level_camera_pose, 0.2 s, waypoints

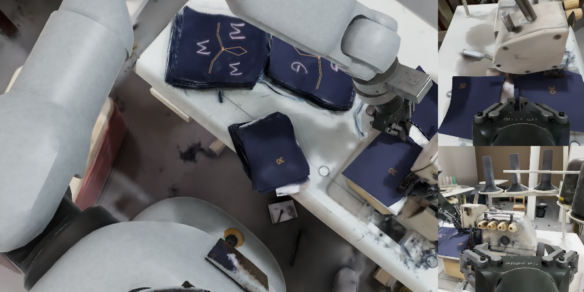R 425 836 -93, 42 27 87, 90 1 -44, 102. L 363 930 195, 50 81 -31, -60 7 -80, 9. Camera 1043, 0 98 19, 100 0 0
R606709227542527587590501456102 L591733299550581469440507420009

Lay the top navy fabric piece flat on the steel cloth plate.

L591732299550581470440507420025
